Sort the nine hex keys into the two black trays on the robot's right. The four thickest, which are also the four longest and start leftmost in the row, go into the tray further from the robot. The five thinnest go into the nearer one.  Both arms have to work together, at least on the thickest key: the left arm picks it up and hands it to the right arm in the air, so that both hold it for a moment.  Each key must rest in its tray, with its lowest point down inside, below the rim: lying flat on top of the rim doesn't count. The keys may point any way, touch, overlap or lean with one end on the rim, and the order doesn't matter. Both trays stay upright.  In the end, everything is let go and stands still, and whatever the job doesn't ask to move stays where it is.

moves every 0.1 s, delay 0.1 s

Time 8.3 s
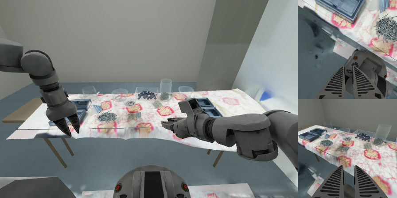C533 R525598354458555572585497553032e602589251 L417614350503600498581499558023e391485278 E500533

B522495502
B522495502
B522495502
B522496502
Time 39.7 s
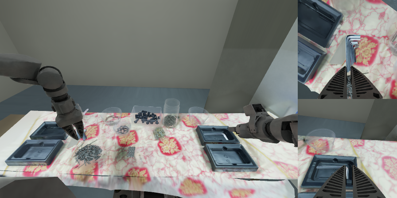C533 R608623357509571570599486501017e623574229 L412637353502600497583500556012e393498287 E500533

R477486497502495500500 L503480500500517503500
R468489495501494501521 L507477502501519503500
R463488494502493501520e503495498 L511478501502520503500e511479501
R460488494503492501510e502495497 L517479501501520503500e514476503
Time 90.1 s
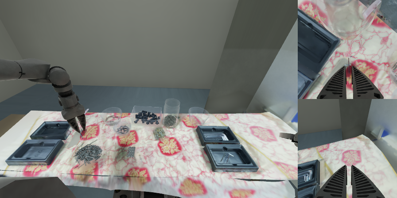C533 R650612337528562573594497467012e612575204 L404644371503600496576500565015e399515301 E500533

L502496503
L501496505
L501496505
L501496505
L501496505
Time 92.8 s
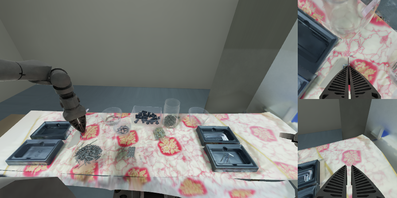C533 R650612337528562573594497467012e612575204 L405646372503600498576499565001e399514301 E500533

L500500500500500500505
hold
L500498499
L500496499
L500493500
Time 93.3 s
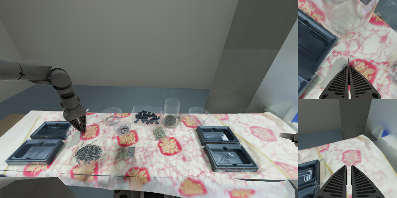C533 R650612337528562573594497467012e612575204 L405645372503600498576499565001e399514301 E500533

L501490501
L506487504
L509485506
L508490506
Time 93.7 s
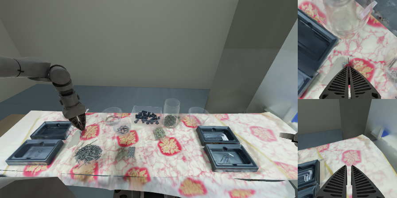C533 R650612337528562573594497467012e612575204 L406641373503600498576499565001e399512300 E500533

L504496503
hold
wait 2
L501494501501504500500
L502490500502508499500
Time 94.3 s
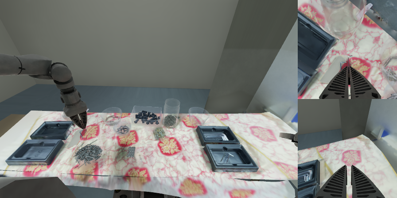C533 R650612337528562573594497467012e612575204 L407640374503600498576499565001e400511301 E500533

L504485499503513499500
L508482497503516499500
L518479494504518498500
L525478491505519497500e492479485
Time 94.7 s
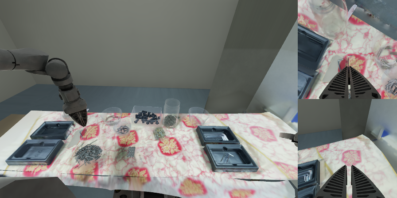C533 R650612337528562573594497467012e612575204 L412633372505600501588495548001e397507297 E500533

L539478486505518497500e493478484
L551472488505518498500
L558479484504515498500
L558487480504513499500
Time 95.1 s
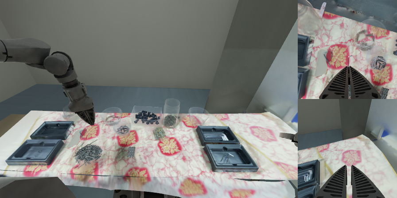C533 R650612337528562573594497467012e612575204 L430625365510599505597490524001e395500291 E500533

L561490479503510499500
L561491479502508500500e511483505
L563493479502507499500e518480511
L565492482503508499500
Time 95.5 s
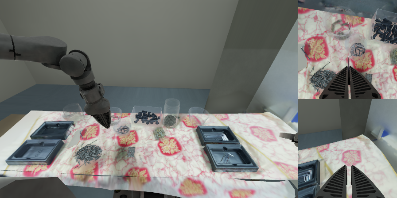C533 R650612337528562573594497467012e612575204 L456621356512599507599488511001e397496291 E500533

L565494481502508500500
L564497479502508500500
L563501478501509500500
L564503478501510499500e540487524
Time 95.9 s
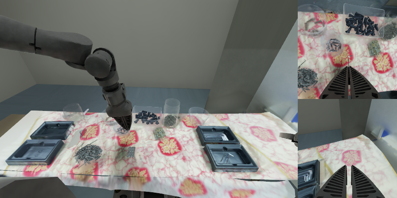C533 R650612337528562573594497467012e612575204 L482618350514599509599486500001e407490298 E500533

L565504478501511499500e545489523
L565502480502511500500
L565504481502512499500
L565507480502513499500
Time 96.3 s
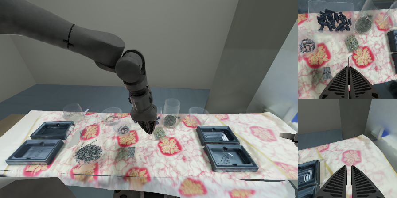C533 R650612337528562573594497467012e612575204 L510617343517598510598485485001e423486307 E500533

L565508482502513499500
L566508483502513499500
L566509484502514499500
L567509485503515499500e550521511
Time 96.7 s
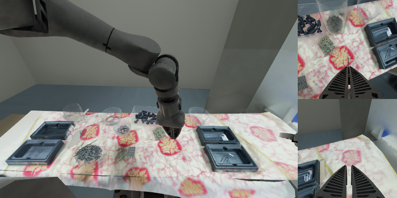C533 R650612337528562573594497467012e612575204 L533618338520597511594484469001e440488313 E500533

L567510485503516499500e549524508
L565513484502516499500
L566513485503516499500
L567513485503516499500
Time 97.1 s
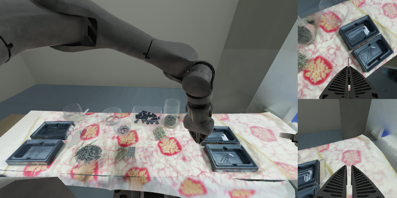C533 R650612337528562573594497467012e612575204 L563621333525596511584484447001e463496316 E500533

L564516484503516499500
L560519485503515498500e548534487
L545523487502511499500e536536489
L530529487500508500500
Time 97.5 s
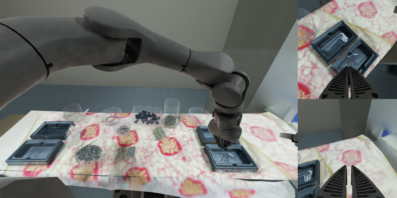C533 R650612337528562573594497467012e612575204 L588627330529595511571486431001e483505312 E500533

L516529491499504500500
L505530495
L501527497e500526503
L501523498e498526504
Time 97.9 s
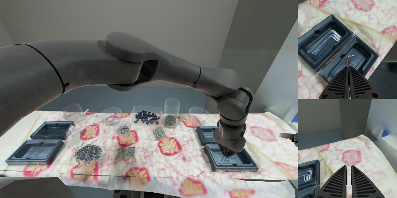C533 R650612337528562573594497467012e612575204 L593637327529595509568486428001e491514310 E500533

L498517496499500500512
L498507499500500500512
L498502501500500500506
L499502502
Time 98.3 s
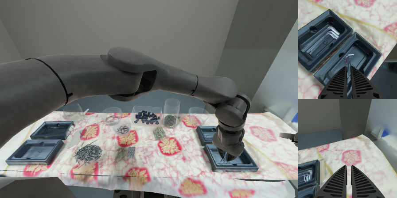C533 R650612337528562573594497467012e612575204 L594642326530595509567485427011e490520311 E500533

L499502501
hold
hold
hold
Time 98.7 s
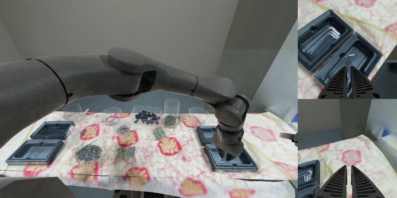C533 R650612337528562573594497467012e612575204 L594642327530595509567485428012e490520311 E500533

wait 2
L497489501
L494479501
L480469505499495501500
L466465508499492501500
L450468513498488501500
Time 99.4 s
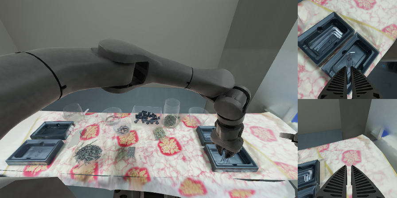C533 R650612337528562573594497467012e612575204 L588634326529595509570485430012e483516314 E500533

L439473514497486502500
L434479516497484502500
L433483516497484501500e442473506
L431487516497484501518e444471500
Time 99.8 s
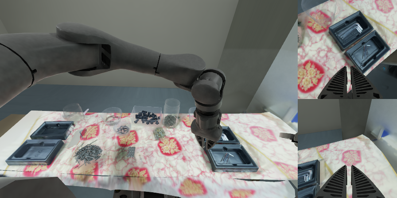C533 R650612337528562573594497467012e612575204 L564625330524597509582485445012e461508320 E500533

L432486518498484501518
L432489516498484501509
L431492516497484502500
L431493516497485501500e450479482
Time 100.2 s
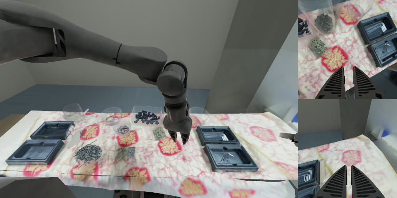C533 R650612337528562573594497467012e612575204 L536622335520597510592485464028e438500318 E500533

L431493517497486501500e453478478
L435489520499486501500
L434492518498487501500
L433495517498488501500
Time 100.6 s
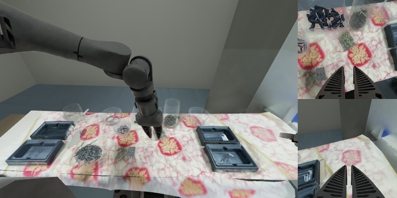C533 R650612337528562573594497467012e612575204 L512621341516598510597486481028e421495311 E500533

L433496519498489501500e463491471
L433496521499490500500e469491471
L436492527500490500500
L435495526500491500500
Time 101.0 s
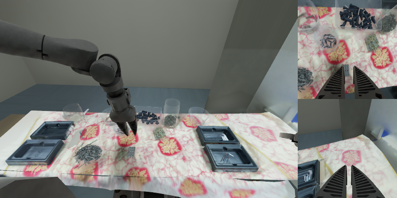C533 R650612337528562573594497467012e612575204 L480622347513599507599487498028e404494298 E500533

L434499524500492501500
L434500523499492501500e486500483
L435501524499492500500e491499488
L435499528500492500500
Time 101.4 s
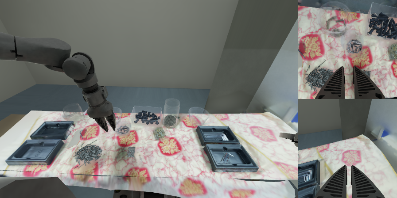C533 R650612337528562573594497467012e612575204 L453623355511599506599488509028e396495291 E500533

L434503526499491501500
L435509523498489502500
L435515520497487502500
L441520518496484502500
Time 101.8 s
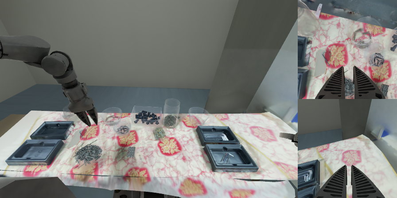C533 R650612337528562573594497467012e612575204 L426625365509599506597490523028e396498291 E500533

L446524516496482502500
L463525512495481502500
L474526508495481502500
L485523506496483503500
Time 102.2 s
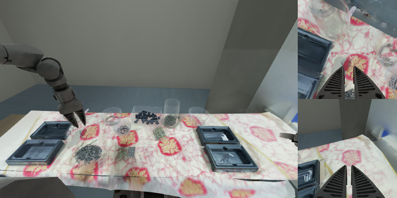C533 R650612337528562573594497467012e612575204 L406634372506600502588494548028e400504299 E500533

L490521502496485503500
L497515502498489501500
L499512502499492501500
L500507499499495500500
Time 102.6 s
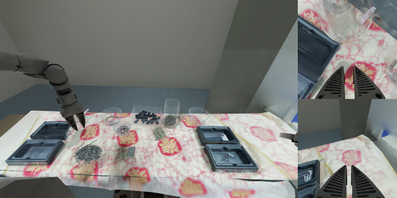C533 R650612337528562573594497467012e612575204 L402641374502600499578499563028e403509303 E500533

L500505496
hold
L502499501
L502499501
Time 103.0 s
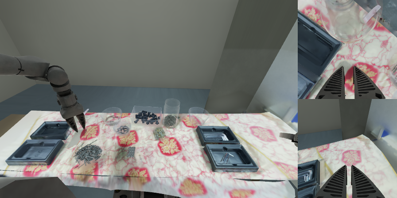C533 R650612337528562573594497467012e612575204 L401643373502600498576500565028e402511303 E500533

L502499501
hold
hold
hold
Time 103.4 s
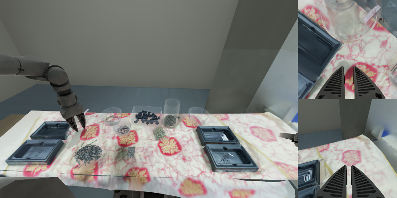C533 R650612337528562573594497467012e612575204 L402643374503600498576499565028e402511303 E500533

hold
L508499505500502500500
L515498509500503500500
L525498513499505500500
L530499514499505500500
L531504513499503500500
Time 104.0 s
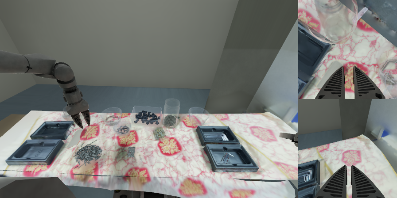C533 R650612337528562573594497467012e612575204 L409641379503600498578499562028e405513306 E500533

L530505513
L520509508499499500500
L512511503499497500500
L504507500499497500500
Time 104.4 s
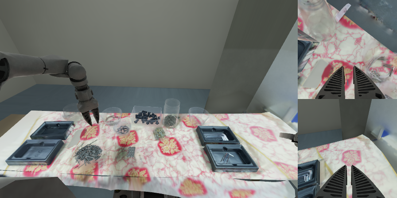C533 R650612337528562573594497467012e612575204 L419642384503600498578499562028e409517309 E500533

L502503500
hold
hold
hold
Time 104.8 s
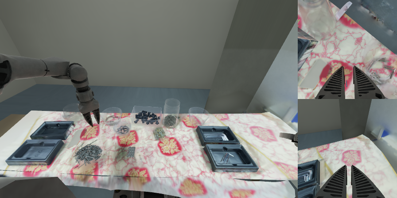C533 R650612337528562573594497467012e612575204 L419643385503600498577498564028e409518310 E500533

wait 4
L501502500
L502504500
L501505500
L500504500
